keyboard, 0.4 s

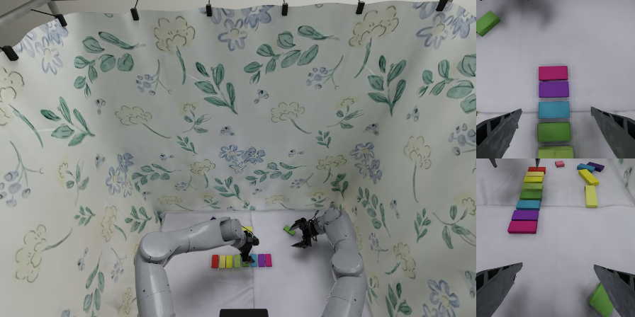R 230 1168 535, -71 71 1, 1 0 100, 78. L 30 1150 451, 42 91 -1, 0 -1 -100, 78. Camera 1254, -2 73 68, 100 3 0

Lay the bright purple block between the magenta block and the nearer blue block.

L> a4 r11 s1
